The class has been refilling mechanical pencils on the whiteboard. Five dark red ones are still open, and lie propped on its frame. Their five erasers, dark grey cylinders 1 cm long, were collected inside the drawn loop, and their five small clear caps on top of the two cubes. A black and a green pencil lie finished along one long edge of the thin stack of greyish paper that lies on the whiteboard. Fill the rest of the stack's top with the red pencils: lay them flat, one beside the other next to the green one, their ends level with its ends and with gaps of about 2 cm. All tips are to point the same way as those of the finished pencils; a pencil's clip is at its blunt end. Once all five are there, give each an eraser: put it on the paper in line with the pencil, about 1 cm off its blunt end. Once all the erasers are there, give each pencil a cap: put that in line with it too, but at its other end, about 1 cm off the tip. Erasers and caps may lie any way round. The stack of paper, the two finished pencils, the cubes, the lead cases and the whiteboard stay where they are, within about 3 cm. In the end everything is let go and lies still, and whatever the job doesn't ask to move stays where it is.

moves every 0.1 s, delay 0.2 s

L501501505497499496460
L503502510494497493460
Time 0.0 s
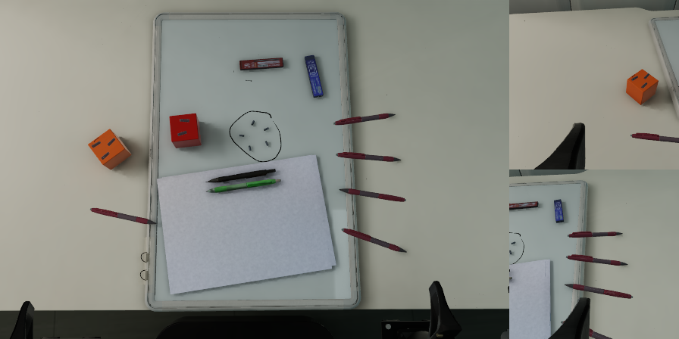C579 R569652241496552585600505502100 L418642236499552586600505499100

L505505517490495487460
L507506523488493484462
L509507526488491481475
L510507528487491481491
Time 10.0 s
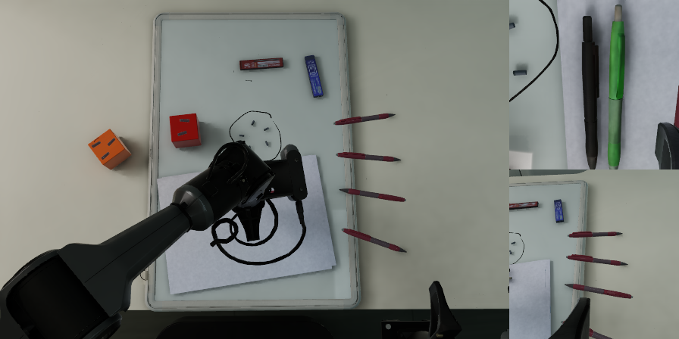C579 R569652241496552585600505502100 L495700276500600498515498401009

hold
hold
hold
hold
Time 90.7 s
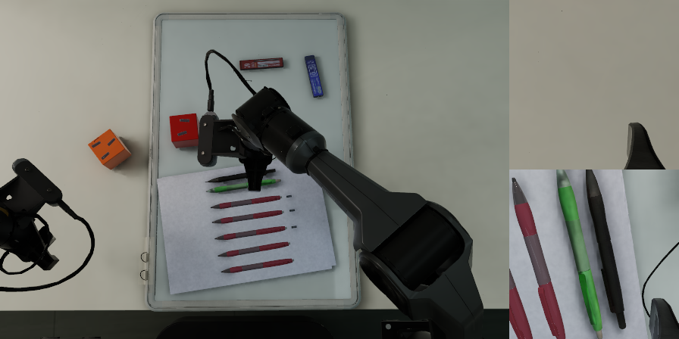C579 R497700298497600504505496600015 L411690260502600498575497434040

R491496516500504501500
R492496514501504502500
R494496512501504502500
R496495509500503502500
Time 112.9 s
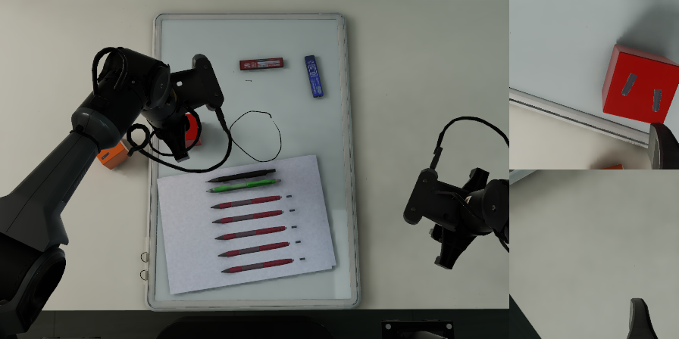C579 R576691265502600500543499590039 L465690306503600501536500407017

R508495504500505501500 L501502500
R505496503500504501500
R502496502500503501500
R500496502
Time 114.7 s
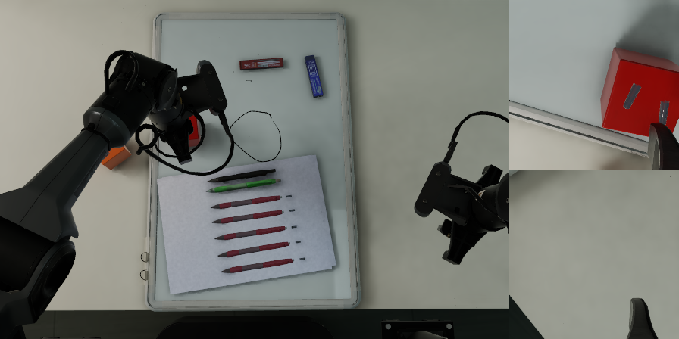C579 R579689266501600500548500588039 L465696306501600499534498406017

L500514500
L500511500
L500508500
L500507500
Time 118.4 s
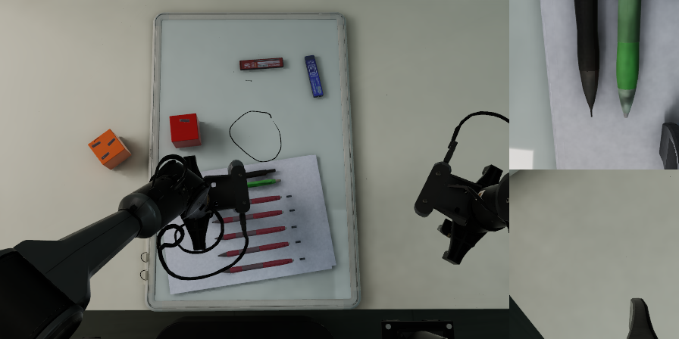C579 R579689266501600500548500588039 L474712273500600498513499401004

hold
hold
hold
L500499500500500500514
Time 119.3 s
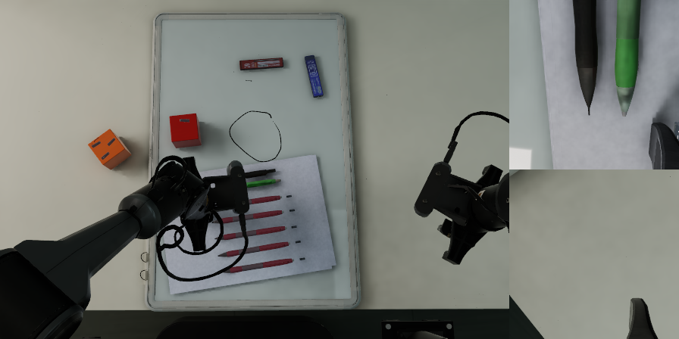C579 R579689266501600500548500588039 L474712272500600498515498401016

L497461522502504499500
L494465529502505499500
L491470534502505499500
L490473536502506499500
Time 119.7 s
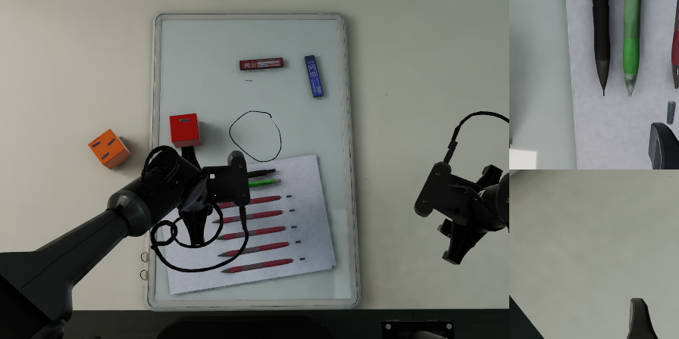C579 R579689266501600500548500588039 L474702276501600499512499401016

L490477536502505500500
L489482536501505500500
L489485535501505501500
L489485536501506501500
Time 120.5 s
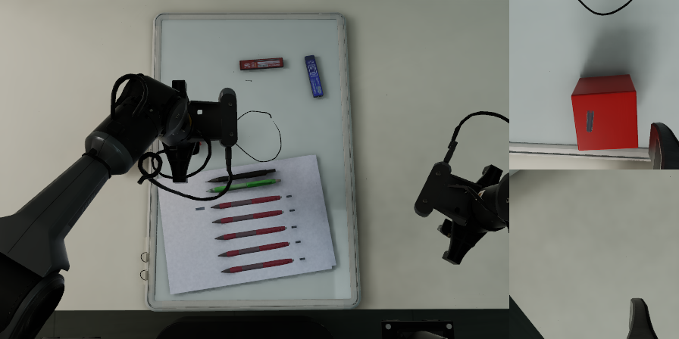C579 R579689266501600500548500588039 L470690300504600505502505400016

L493493516501503500500
L495494514
L495494512501503500500
L495495508
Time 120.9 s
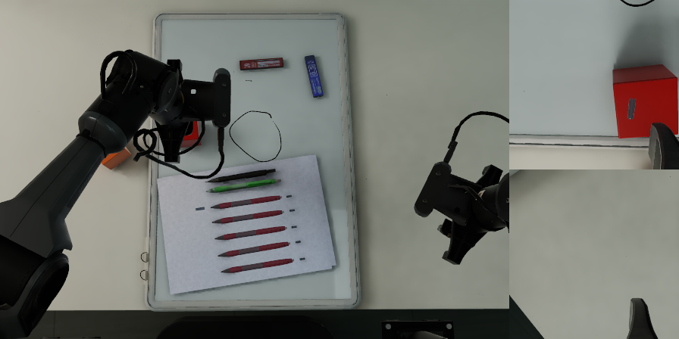C579 R579689266501600500548500588039 L468688307504600507499507400016

L495499505
L496502504
L496505503498501501500
L497505504
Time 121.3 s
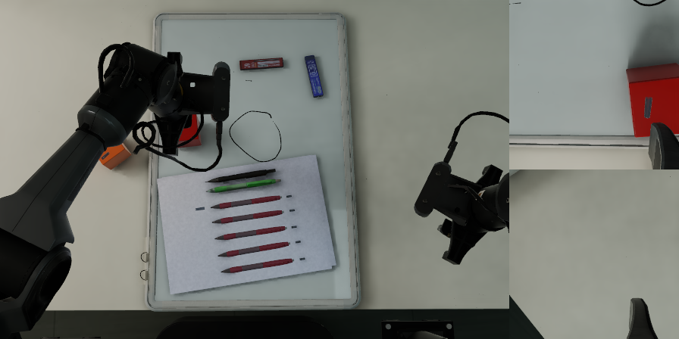C579 R579689266501600500548500588039 L468688310504600508497508400016

L497502503
L496498501
L496496501
L496496501
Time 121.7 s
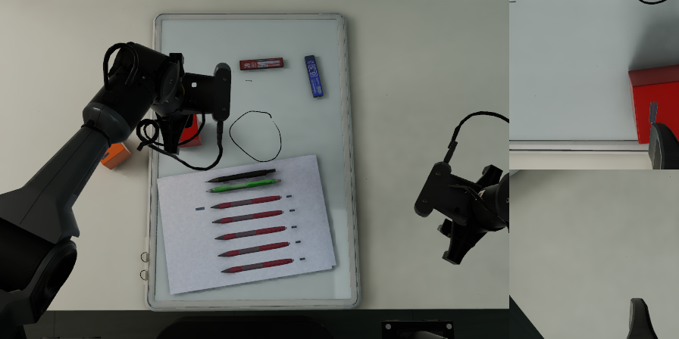C579 R579689266501600500548500588039 L468691311504600507497507400016

L497496501
L497497500
L499497500
hold
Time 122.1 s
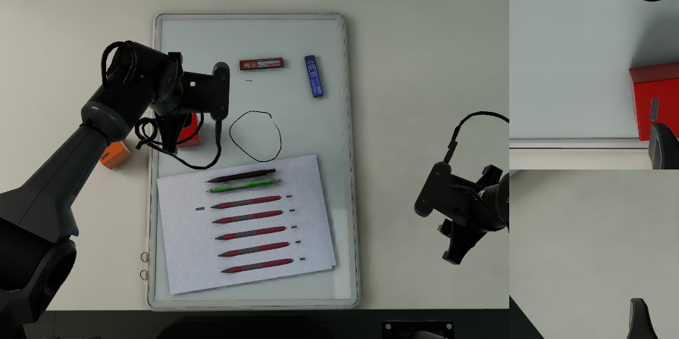C579 R579689266501600500548500588039 L467690311504600507496507400016

hold
hold
hold
hold
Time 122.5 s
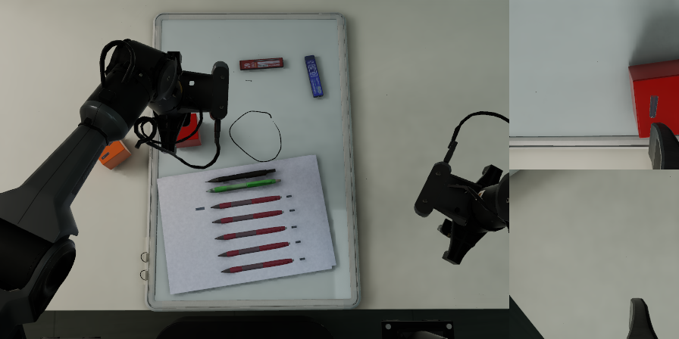C579 R579689266501600500548500588039 L467690311503600506496506400016

L500512502498500501500
L499523504496500501500
L498530504495500502500
L497533503495500503500
L499527501496500502500
L500521500497500502500
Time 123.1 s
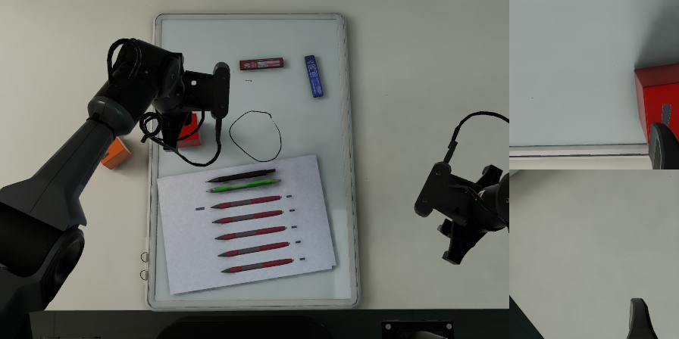C579 R579689266501600500548500588039 L467696312502600503496503400016

L500515501
L500511501
L500508501
L499508501
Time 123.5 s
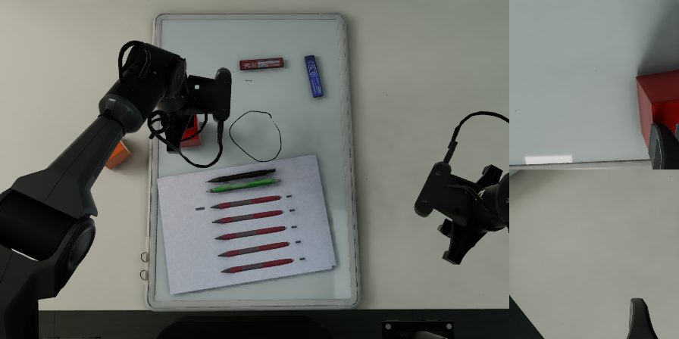C579 R579689266501600500548500588039 L467702312500600500496500400016

L499506501500500500484
L499504500500500500484
L500494500501500500500
L500483500503500499500
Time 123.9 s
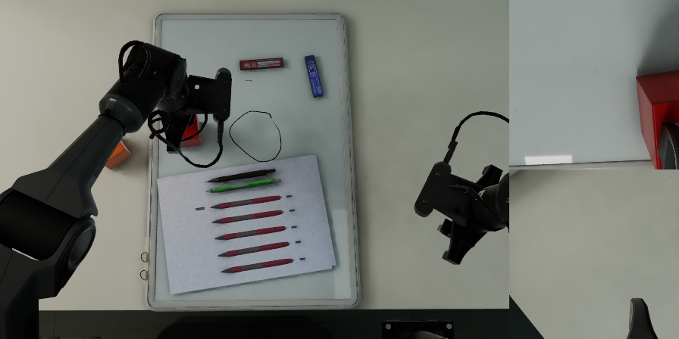C579 R579689266501600500548500588039 L467702312500600500496500400004

L502479490502499499500
L504478481501498499500
L506489470499496500498
L509499463497496501498
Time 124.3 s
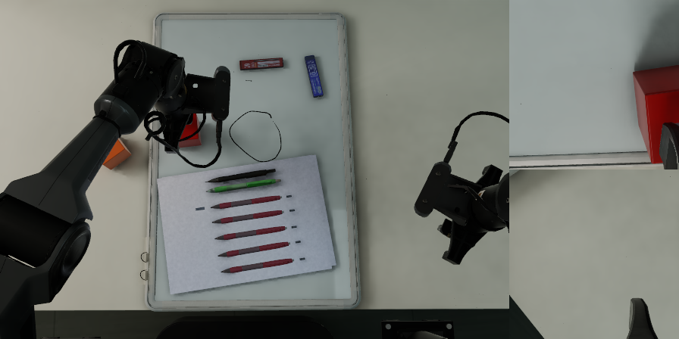C579 R579689266501600500548500588039 L467699312501600501496501400004

L511506460498495501498
L511509461500495500498
L511509463502495499498
L511509464503495499498
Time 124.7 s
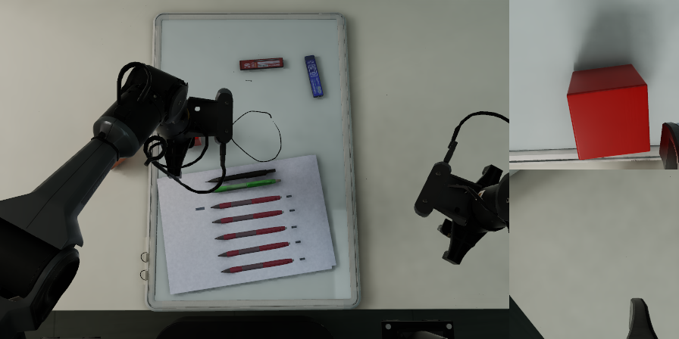C579 R579689266501600500548500588039 L468697298499600496500496400004

L512509464503495499498
L512510464502495498498
L511510464502495499498
L510510464502495499498
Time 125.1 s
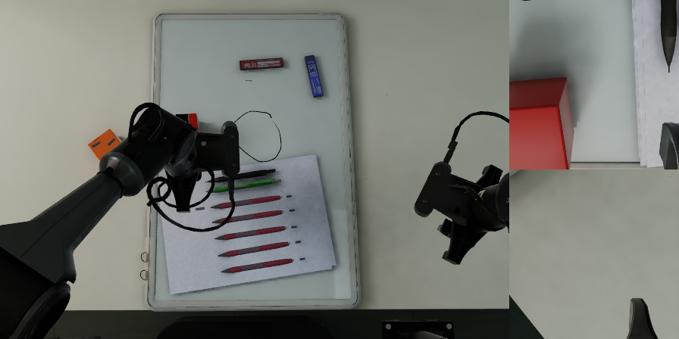C579 R579689266501600500548500588039 L470700287498600496504496400004

L511511465502494498498
L510511468502495498498
L508509476502496498498
L507510482502496498498
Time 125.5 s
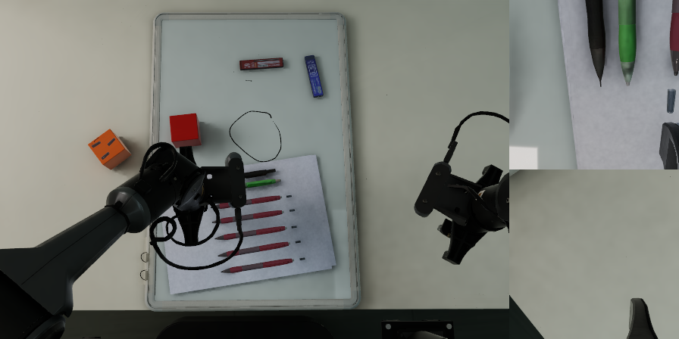C579 R579689266501600500548500588039 L472704273498600496509497400004

L506510487502497498498
L506510489501497498498
L505509491501497499498
L504507494
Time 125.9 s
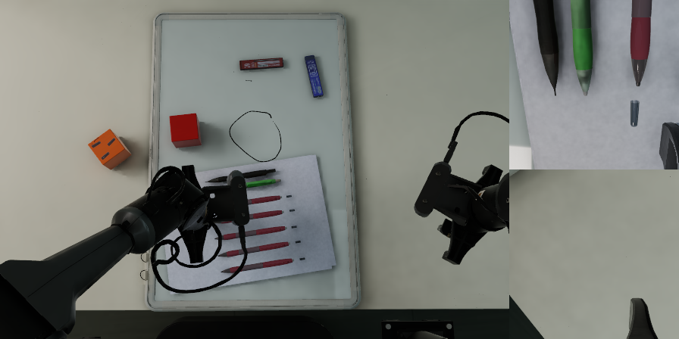C579 R579689266501600500548500588039 L473707267499600497512497401004

L503508496
L501510497
L501512498
L500514498
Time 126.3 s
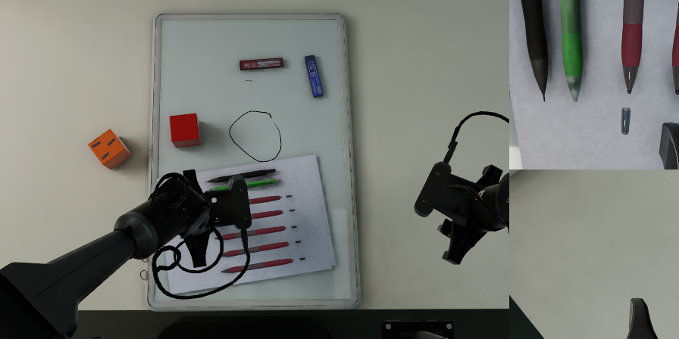C579 R579689266501600500548500588039 L474708266499600498514498401004

L500513498
L500510498
L500508497
L500506498
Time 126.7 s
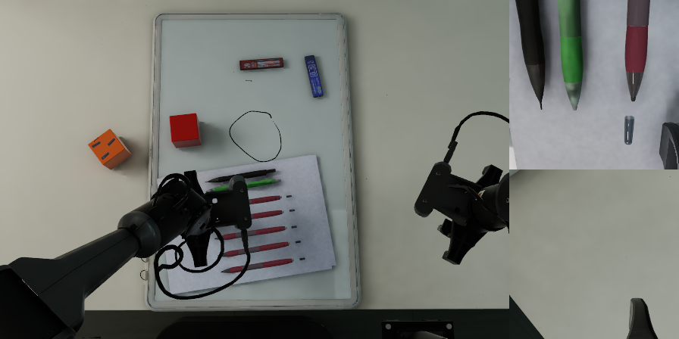C579 R579689266501600500548500588039 L474711266499600498514498401004

L500506497
L500505497
L500505497
L500504498
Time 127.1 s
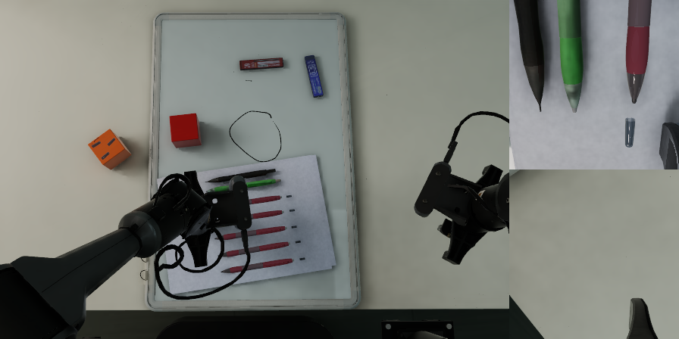C579 R579689266501600500548500588039 L474711266499600498514498401004

L500503499
hold
hold
hold
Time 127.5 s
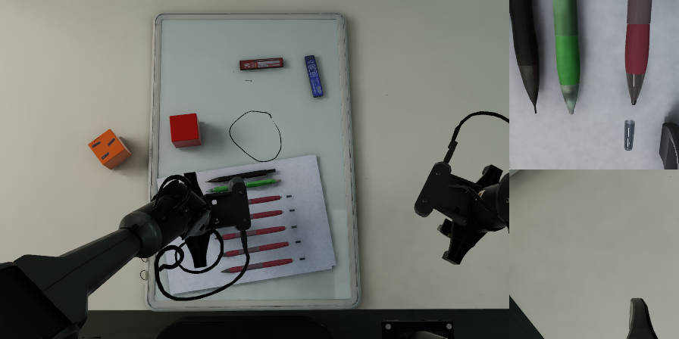C579 R579689266501600500548500588039 L474713266499600498514498401004

hold
L501498500500500500514
L500497499500500500513
L500485500500500500510
L500474500
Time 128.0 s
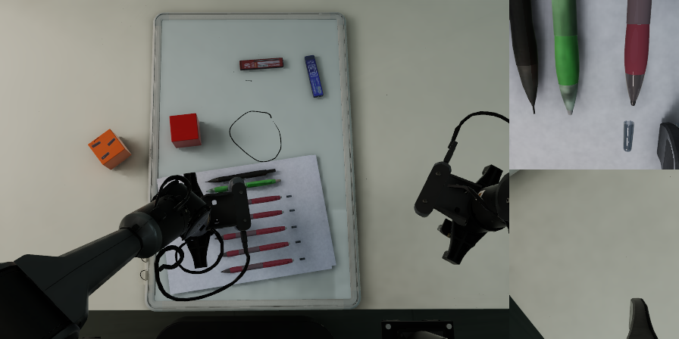C579 R579689266501600500548500588039 L474713265499600498514498401011

L494464505500497500500
L487460511500494499500
L478464518501492500500
L470471523501491500500
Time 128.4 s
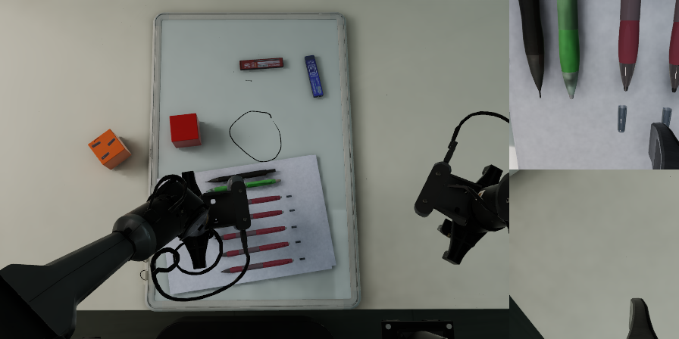C579 R579689266501600500548500588039 L474707266500600498516498401016

L467477525500492500500
L465481527500493500500
L464483527501493500500
L465484527501493500500
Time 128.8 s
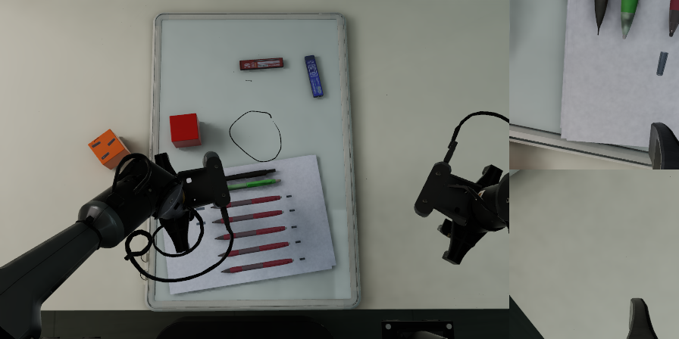C579 R579689266501600500548500588039 L465700272500600498527498404016

L465485526501493500500
L465485527501493500500
L464486526500493500500
L464487526500493500500
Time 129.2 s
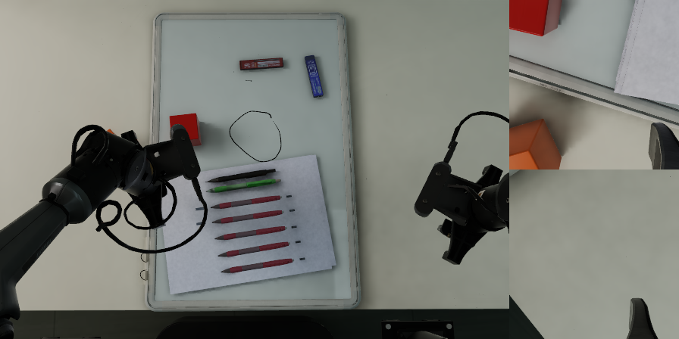C579 R579689266501600500548500588039 L454697281500600499536499407016

L464489525499493500500
L463490524499493500500
L464491522499494500500
L468492520499494500500
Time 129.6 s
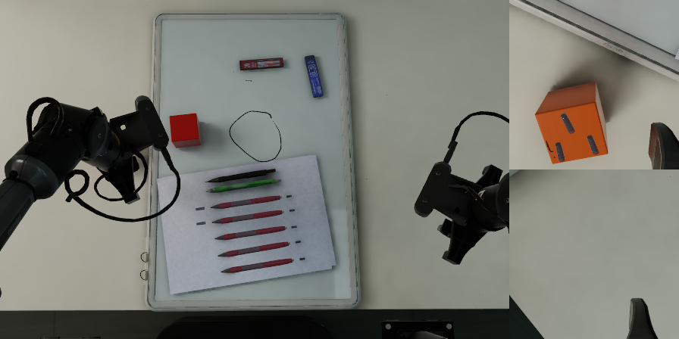C579 R579689266501600500548500588039 L443693290501600500544500410016

L475494515498496500500
L479495512498496500500
L482496510498497500500
L484496509499497500500
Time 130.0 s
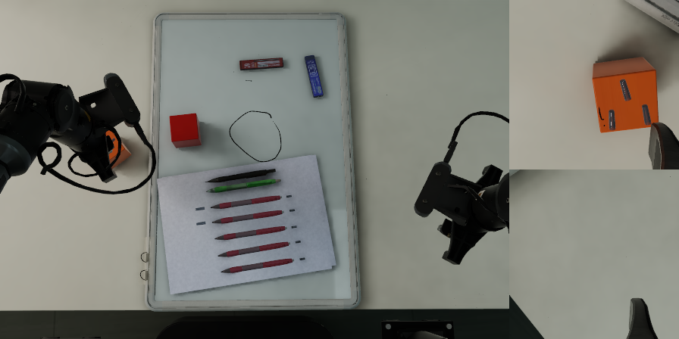C579 R579689266501600500548500588039 L433692297501600500551500414016

L486496508
L489496506499498500500
L492500503
L494503502
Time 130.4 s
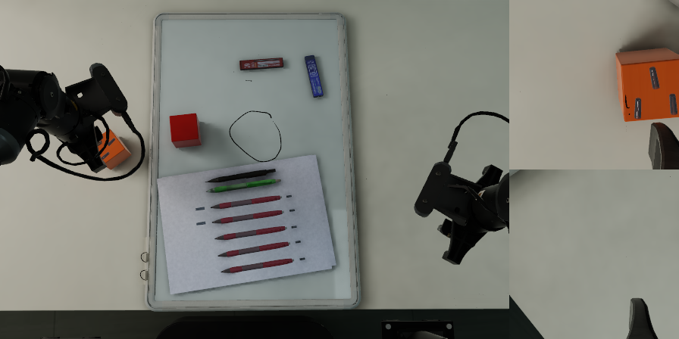C579 R579689266501600500548500588039 L429692301501600500554499416016

L495505501
L495505502500499500500
L496503503
L496501502
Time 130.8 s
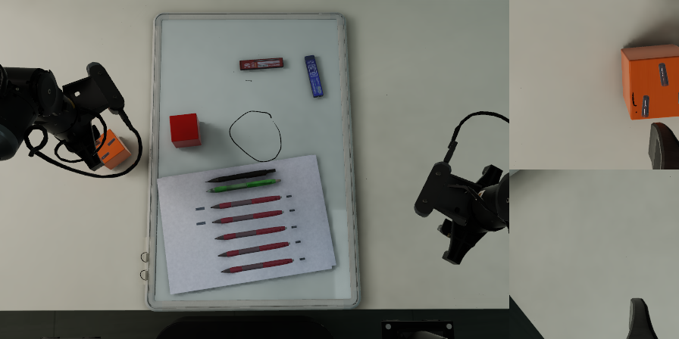C579 R579689266501600500548500588039 L428693301501600498555498416016

L497500501
L497499501
L497499501
L497499501
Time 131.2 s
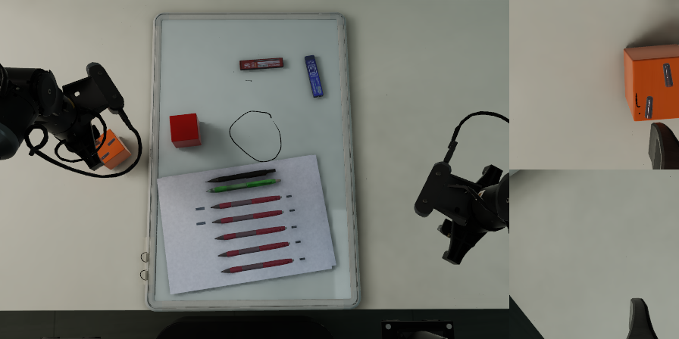C579 R579689266501600500548500588039 L427694301501600498555498417016

L498499501
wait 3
L499510501
L498521501
L497528501500499500500
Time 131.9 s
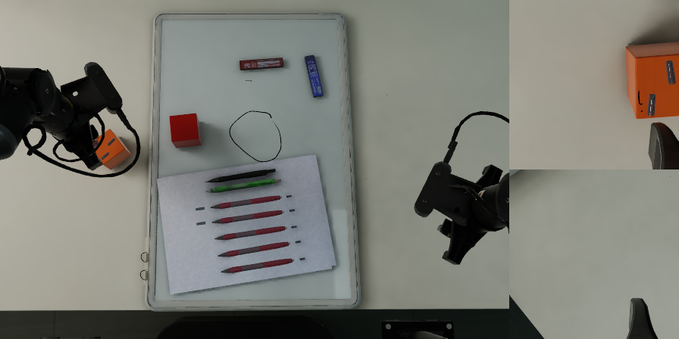C579 R579689266501600500548500588039 L427694301501600498556498417016

L497529500
L498523500
L499518500
L500513499
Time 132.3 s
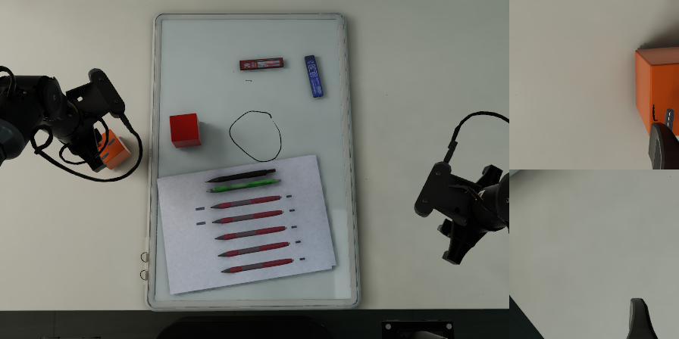C579 R579689266501600500548500588039 L426702302501600498556498417016

L500510499
L500506499
L500504499
L500502499500499500484
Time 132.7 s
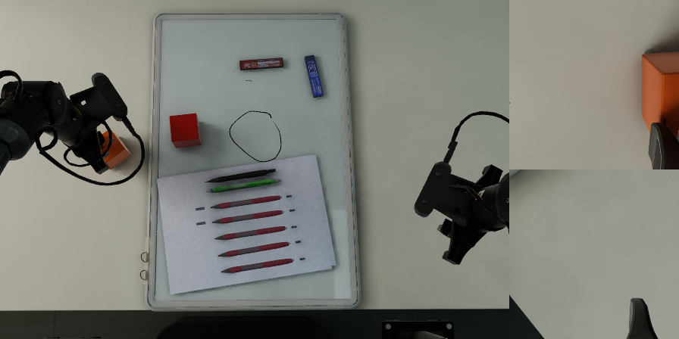C579 R579689266501600500548500588039 L426706302501600499556499417016

L500500499500499500484
L502490496
L503480495499501500500
L514480486499504500500
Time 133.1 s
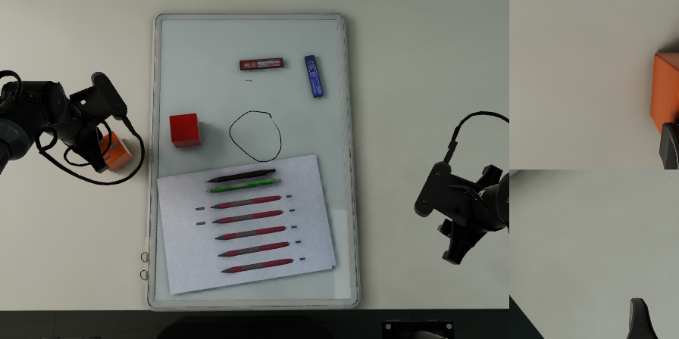C579 R579689266501600500548500588039 L426706302501600500556499417004

L523483478499506500500
L532490472499508500498
L534496469499508500498
L534499471500507500498
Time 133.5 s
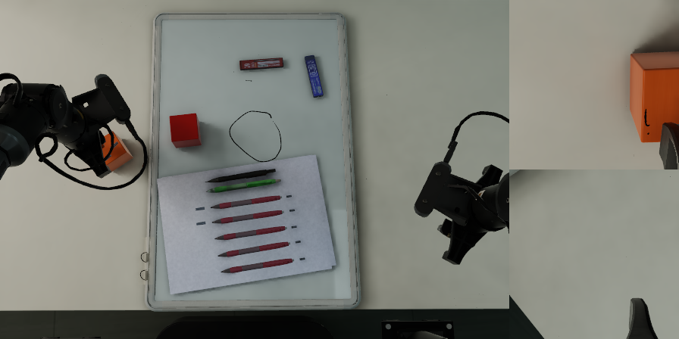C579 R579689266501600500548500588039 L428702300501600500554499416004

L533500473501507500498
L533500475502507500498
L533500474502507500498
L533500474502507500498
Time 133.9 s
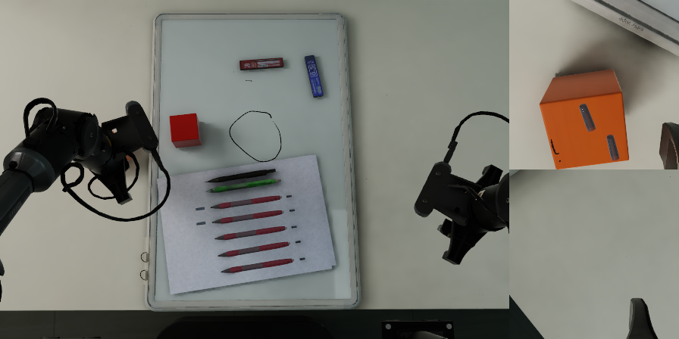C579 R579689266501600500548500588039 L440702288501600496545497411004

L533500474502507500498
L533500474502508500498
L533500474502508500498
L532501474502508500498
